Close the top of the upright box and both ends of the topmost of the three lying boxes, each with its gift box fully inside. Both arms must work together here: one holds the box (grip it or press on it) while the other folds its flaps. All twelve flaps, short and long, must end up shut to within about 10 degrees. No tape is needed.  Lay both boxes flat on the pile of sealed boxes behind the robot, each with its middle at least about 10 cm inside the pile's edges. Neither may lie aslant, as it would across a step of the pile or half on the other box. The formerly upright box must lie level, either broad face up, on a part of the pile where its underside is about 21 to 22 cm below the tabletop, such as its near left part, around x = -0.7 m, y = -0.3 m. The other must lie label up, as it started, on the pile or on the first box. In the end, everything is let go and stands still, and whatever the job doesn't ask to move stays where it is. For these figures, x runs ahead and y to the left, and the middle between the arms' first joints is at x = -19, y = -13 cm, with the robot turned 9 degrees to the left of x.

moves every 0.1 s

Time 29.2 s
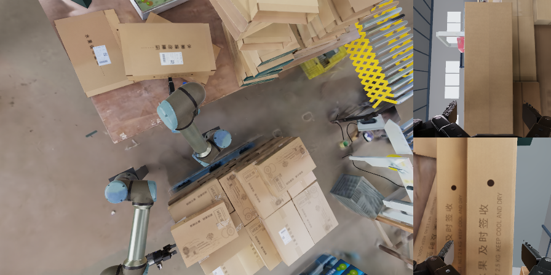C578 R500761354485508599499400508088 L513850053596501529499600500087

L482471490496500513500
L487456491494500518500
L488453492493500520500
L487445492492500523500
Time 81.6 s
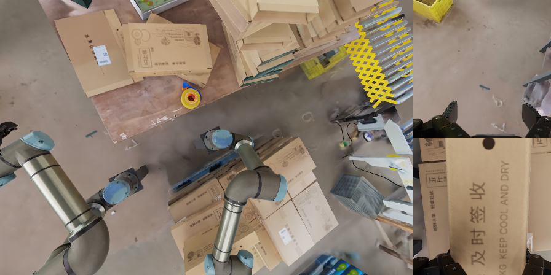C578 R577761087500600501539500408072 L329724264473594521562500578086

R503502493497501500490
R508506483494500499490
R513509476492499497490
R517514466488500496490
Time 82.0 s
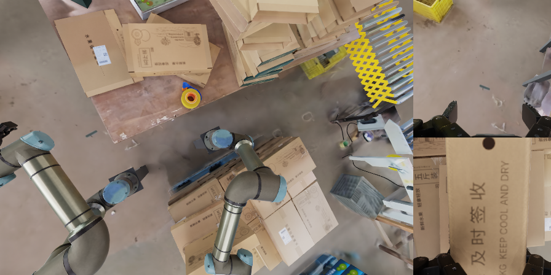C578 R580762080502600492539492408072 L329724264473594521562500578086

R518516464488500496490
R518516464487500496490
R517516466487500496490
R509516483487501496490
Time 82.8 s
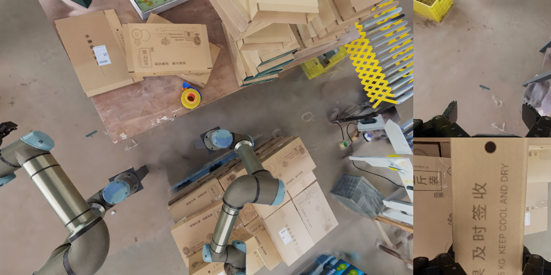C578 R585772067507596472536471411072 L329724264473594521562500578086

R500500500500500500490
R502497496
R502498496
R503498497
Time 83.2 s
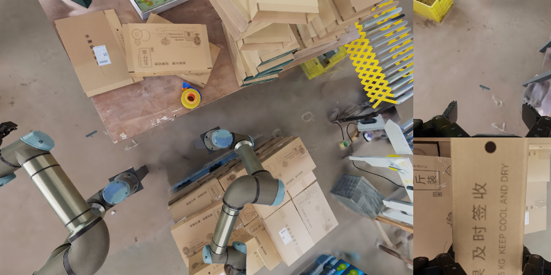C578 R585771066507596471536471411072 L329724264473594521562500578086

R502501500
R502501500
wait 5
R499501504498500500490
R497501507497500499490
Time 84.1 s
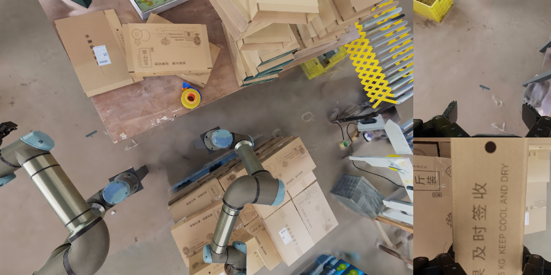C578 R586772066507595471536471412072 L329724264473594521562500578086

R493502516493500498490
R489502520491500497490
R488503526489500497490
R488504526489500497490
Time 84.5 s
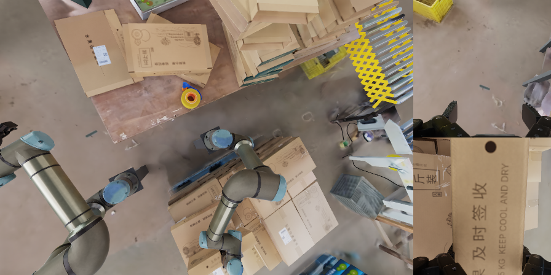C578 R582774074510591460535459416072 L329724264473594521562500578086

R486508530487501497490
R484512532486501497490
R483515534485501496490
R484517534485501496490
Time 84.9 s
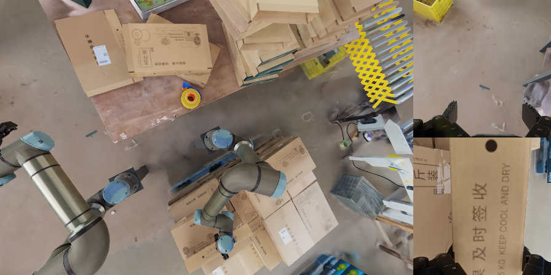C578 R577778086513582444532443424072 L329724264473594521562500578086

R484520534485502495490
R485522534485502495490
R485525532485501495490
R485527532486501495490
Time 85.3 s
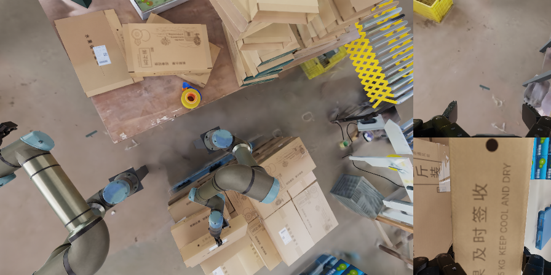C578 R572786098516568429527428436072 L329724264473594521562500578086

R486529530486502495490
R487531530486502495490
R488534528485503495490
R489535528485502494490
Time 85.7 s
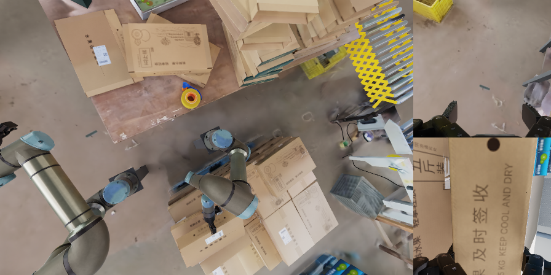C578 R567796108518552416521415452072 L329724264473594521562500578086

R490537526486502494490
R491538524486502493490
R492539521486503494490
R492539520485503493490
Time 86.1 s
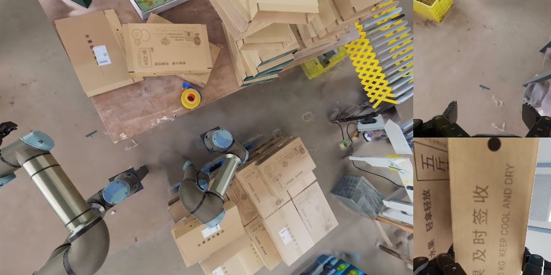C578 R564807115518536408515407467072 L329724264473594521562500578086

R493538517486502494490
R494537514487502494490
R496535511488502494490
R496535511488502494490
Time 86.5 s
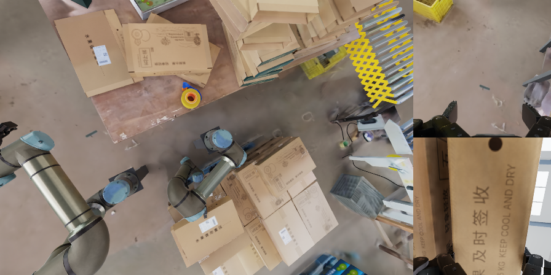C578 R562821120517515403507401486072 L329724264473594521562500578086

R497529509491502494490
R498525507493502495490
R498520505495502496490
R499519504495501497490
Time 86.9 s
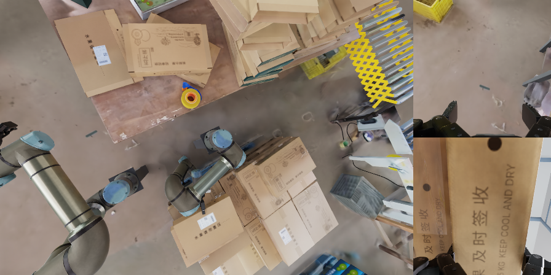C578 R561829122516505401503400495072 L329724264473594521562500578086

R499515503496501497490
R499513503497501498490
R499508502
R499504502
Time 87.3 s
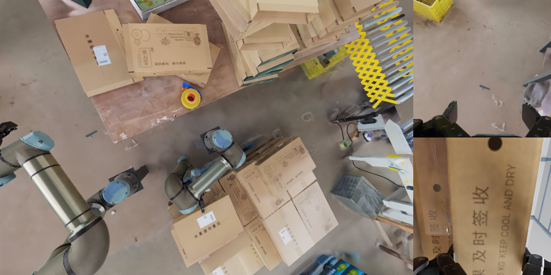C578 R561833123516500401501400500072 L329724264473594521562500578086

R500502501
hold
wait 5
R500501500500500499516
R500501500500500499516
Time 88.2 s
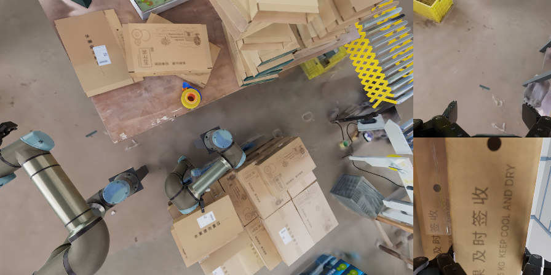C578 R561833123515500401500400500076 L329724264473594521562500578086

R500501500500500499516
R500500500500500500509
hold
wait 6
R497500507500501500500
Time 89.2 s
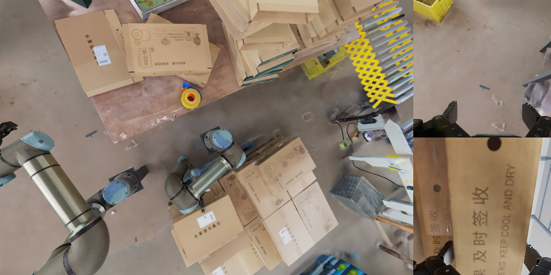C578 R561833123515500401500400500088 L329724264473594521562500578086

R494500513500502500500
R490500523501504500500
R488500527501505500500
R488484526507507500500
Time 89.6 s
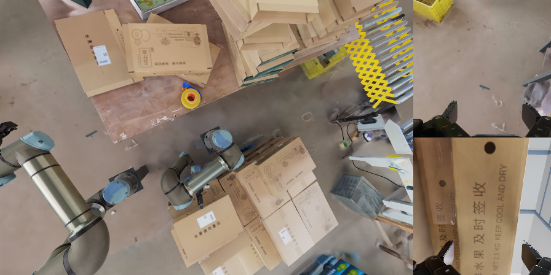C578 R557833131510501400500400499088 L329724264473594521562500578086

R490468520514509501500
R493449511521509501500
R492444506524508502500
R494447500523504501500
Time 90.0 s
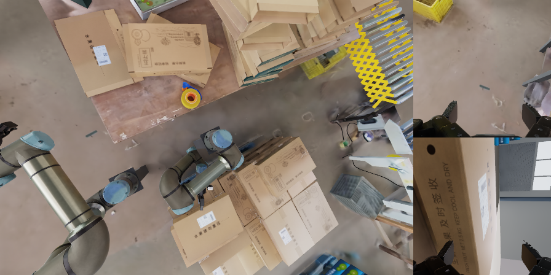C578 R554816135499527404499404473088 L329724264473594521562500578086

R493454498521502501500
R492460495518500501500
R493461495518500501500
R493466495516500501500
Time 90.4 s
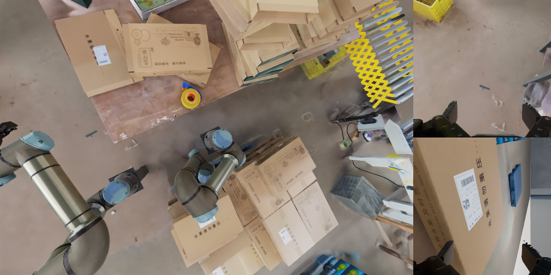C578 R551801134498549413499413451088 L329724264473594521562500578086

R495469496514500500500
R495473497512500500500
R495473497512500500500
R496478497510500501500
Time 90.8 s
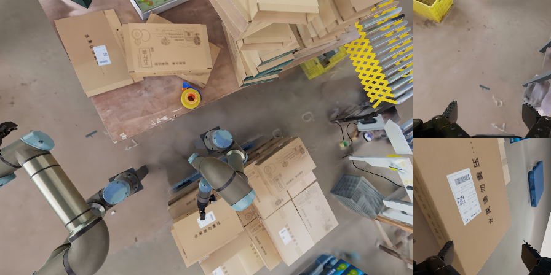C578 R549791133498563422498422437088 L329724264473594521562500578086

R496480496508500501500
R498490498504500500500
R499495498
hold
